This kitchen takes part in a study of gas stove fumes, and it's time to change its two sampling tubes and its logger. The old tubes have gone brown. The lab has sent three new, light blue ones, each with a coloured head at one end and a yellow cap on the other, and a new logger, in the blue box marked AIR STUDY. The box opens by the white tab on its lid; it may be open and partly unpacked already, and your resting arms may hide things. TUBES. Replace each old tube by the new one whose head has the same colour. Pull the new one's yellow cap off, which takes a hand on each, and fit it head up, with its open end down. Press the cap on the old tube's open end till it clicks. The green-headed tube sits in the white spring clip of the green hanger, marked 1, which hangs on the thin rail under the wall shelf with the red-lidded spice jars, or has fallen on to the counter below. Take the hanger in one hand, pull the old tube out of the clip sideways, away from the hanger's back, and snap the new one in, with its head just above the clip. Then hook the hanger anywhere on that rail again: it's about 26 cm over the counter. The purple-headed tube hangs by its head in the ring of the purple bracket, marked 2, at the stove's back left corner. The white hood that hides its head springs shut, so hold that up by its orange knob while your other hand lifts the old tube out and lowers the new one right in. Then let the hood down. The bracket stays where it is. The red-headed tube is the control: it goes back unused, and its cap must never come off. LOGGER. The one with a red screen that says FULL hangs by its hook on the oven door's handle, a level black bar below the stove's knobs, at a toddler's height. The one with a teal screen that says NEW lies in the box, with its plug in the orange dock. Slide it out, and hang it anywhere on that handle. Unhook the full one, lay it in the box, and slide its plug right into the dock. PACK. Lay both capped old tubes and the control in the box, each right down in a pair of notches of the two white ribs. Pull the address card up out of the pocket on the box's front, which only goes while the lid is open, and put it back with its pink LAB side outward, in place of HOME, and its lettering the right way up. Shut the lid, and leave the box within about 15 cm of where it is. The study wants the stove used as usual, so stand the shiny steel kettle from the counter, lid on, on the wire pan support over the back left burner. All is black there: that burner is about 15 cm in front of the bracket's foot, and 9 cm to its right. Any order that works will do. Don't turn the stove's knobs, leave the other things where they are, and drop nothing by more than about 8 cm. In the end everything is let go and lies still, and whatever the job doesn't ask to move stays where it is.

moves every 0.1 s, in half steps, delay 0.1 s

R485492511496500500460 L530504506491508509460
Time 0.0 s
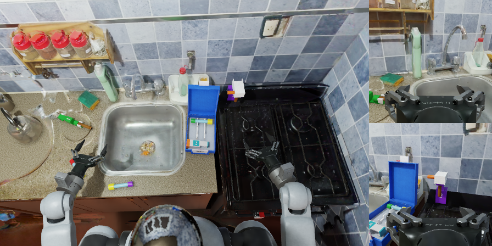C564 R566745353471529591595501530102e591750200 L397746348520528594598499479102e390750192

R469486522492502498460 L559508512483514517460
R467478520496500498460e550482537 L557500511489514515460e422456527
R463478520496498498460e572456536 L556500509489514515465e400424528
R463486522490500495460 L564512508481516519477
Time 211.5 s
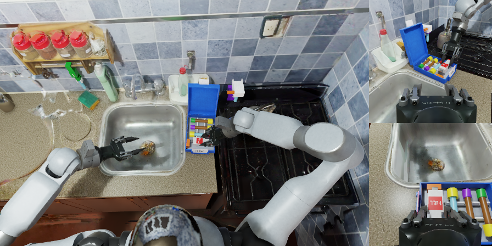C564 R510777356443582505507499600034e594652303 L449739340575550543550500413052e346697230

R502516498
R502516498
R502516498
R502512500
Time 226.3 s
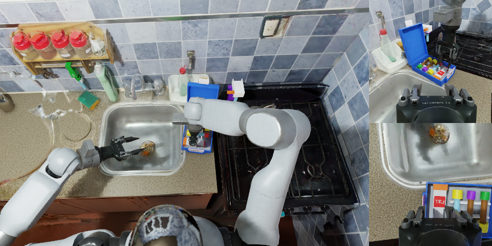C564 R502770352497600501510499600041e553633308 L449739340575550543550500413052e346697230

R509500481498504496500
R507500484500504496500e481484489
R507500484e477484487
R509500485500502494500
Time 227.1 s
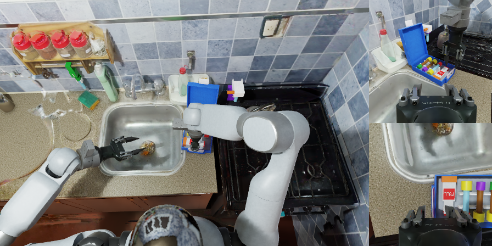C564 R505770347502600501514499599041e551630306 L449739340575550543550500413052e346697230

hold
hold
hold
R500512498500500500480
R500522498500500500480
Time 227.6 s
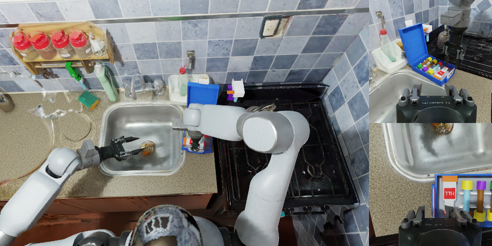C564 R505770347502600501514498599036e550630306 L449739340575550543550500413052e346697230

R500526496498500500486
R500522496
R500518500
R500516502
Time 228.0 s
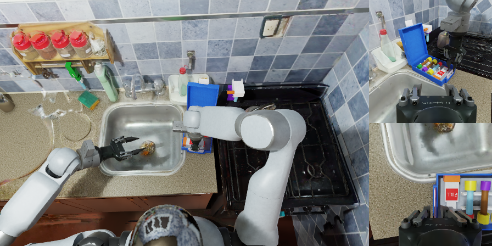C564 R505775346502600500514499599022e550632308 L449739340575550543550500413052e346697230

R500516502
R500516500
R500512500
R500506500
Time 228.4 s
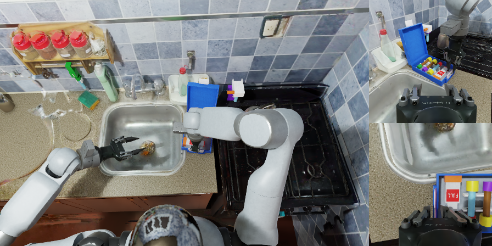C564 R506777346502600500514499599022e550633309 L449739340575550543550500413052e346697230

hold
hold
hold
R500502502500500500478
R500500502500500500478
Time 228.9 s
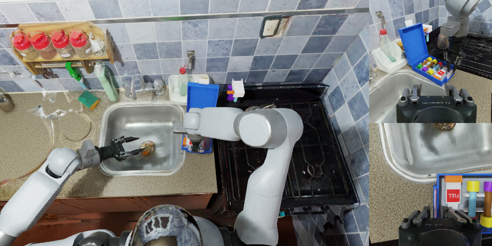C564 R506778346502600500514500599013e549634310 L449739340575550543550500413052e346697230

R500500502500500500487
hold
hold
hold
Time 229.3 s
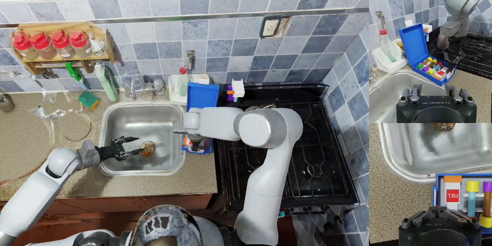C564 R506778346502600500514499599002e550633309 L449739340575550543550500413052e346697230

R500464498
R500428498
R500444502500454502498
R500480504500410502498
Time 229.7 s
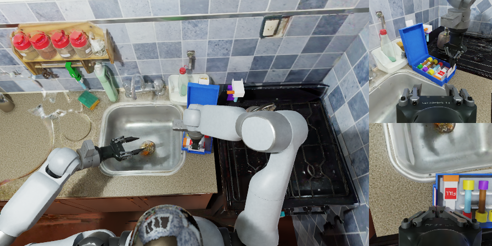C564 R505769347502600501500499600002e551630306 L449739340575550543550500413052e346697230

R500498496498398500498
R502500498498398500498e541522517
R500500498498398500498e561534524
R492500496496398504498
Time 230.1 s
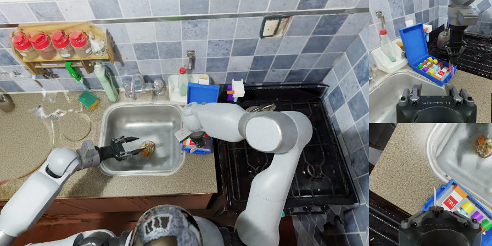C564 R507769347503600501430501571002e554631306 L449739340575550543550500413052e346697230

R492498496496396502498
R498500496496396500498e545532517
R496500498498398502498e563544522
R490502493496398506498
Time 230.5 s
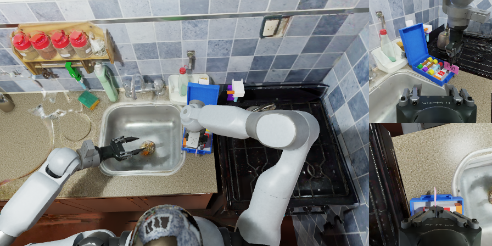C564 R507769347503600501400503500002e561636309 L449739340575550543550500413052e346697230

R491500491496398504498
R494500492496398502498
R494500492494396502498e400422458
R508496494496390496498e412430463
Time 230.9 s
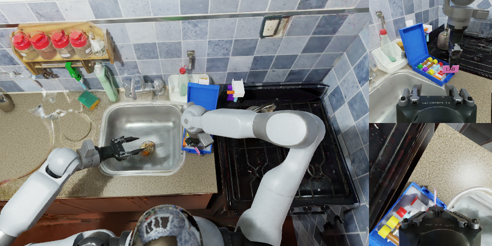C564 R503769347499600501428500431002e563637309 L449739340575550543550500413052e346697230

R518496493496376494498e463468480
R519498487494366494498e489486489
R515498483498400504498
R517500481499438512498
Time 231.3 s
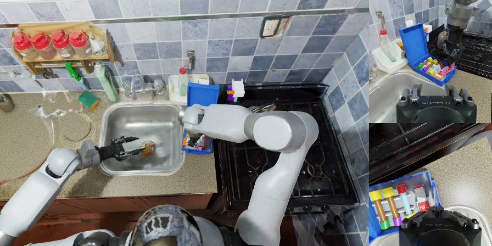C564 R504769348498600502475501403002e559632306 L449739340575550543550500413052e346697230

R511500485501476520498e551494477
R503500490501496524498e545496479
R502498494501500514498
R504498496
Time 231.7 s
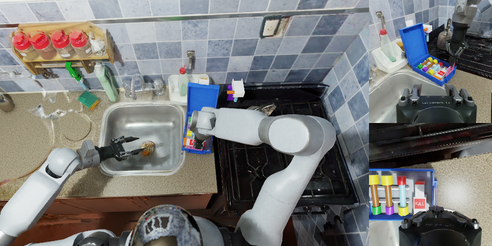C564 R505769346485599502486500401002e566631303 L449739340575550543550500413052e346697230

R498498496
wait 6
R498504500
R500508500
R500512500
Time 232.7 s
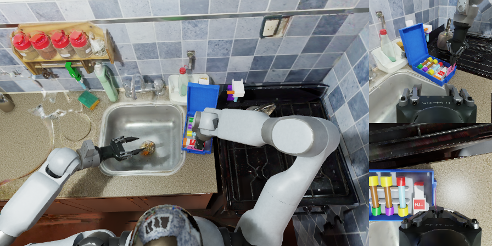C564 R505769346484599502486500401002e568632303 L449739340575550543550500413052e346697230

R502514498
R504516500
R504516502
R510512503
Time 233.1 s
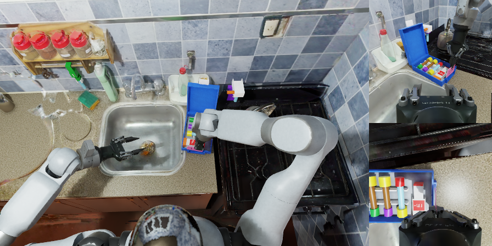C564 R505772346484599502486499401002e568633304 L449739340575550543550500413052e346697230

R516506503
R512502501
R504504500498500492498
R498508502499500484498
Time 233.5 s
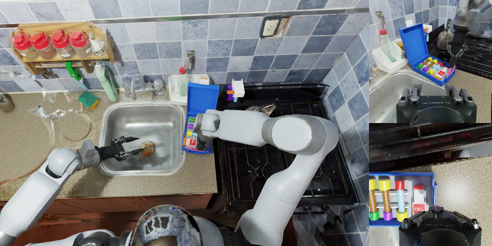C564 R507773346487599501486500401002e565633305 L449739340575550543550500413052e346697230

R494508504497500480498
R492508504497498480498
R494510504499498488498
R496514502
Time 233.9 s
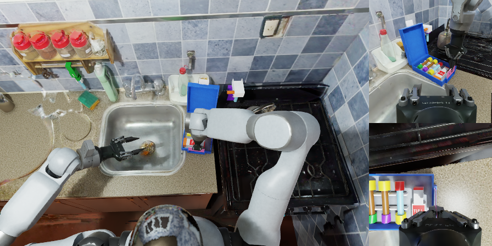C564 R506774346498600500486500401002e558633308 L449739340575550543550500413052e346697230

R500516502
R500516502
R500516500
R500516500
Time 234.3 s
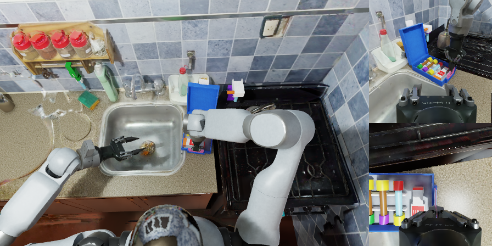C564 R505777346498600500486500401002e556634309 L449739340575550543550500413052e346697230

R500512500
R500506500
R500500500
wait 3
R500500500500500500520
R500500500500500500520
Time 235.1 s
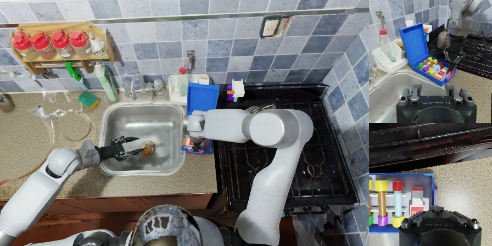C564 R505778346498600500486500401011e556635310 L449739340575550543550500413052e346697230

R500500500500500500516
hold
hold
hold
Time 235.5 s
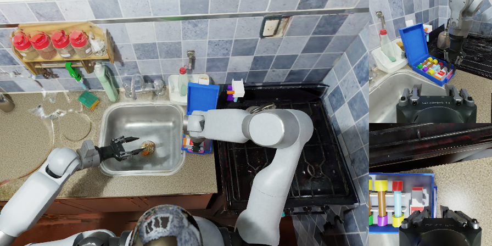C564 R505778346498600500486500401021e556634309 L449739340575550543550500413052e346697230

hold
R500476500
R500452500
R502422508
R501404510504498500500
R504404540516494501500
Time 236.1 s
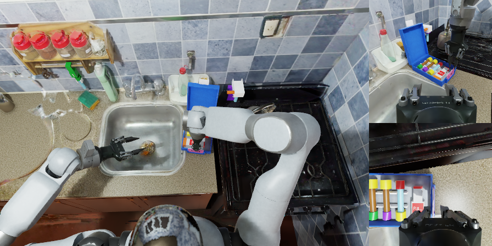C564 R506764346498600499487499401021e557628302 L449739340575550543550500413052e346697230

R506414566526492500500e499456444
R509424577528490500500e497464452
R513428583530488498500
R515430585530488498500
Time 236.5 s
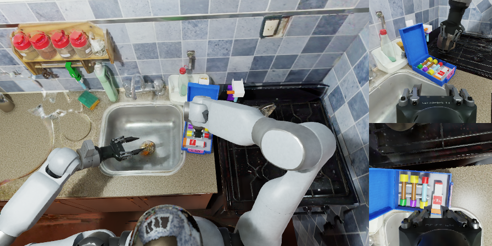C564 R507749360498598518495518402021e558621292 L449739340575550543550500413052e346697230

R513428585530488500500
R513428585530488500500
R513430583530490500500
R513432583528490500500
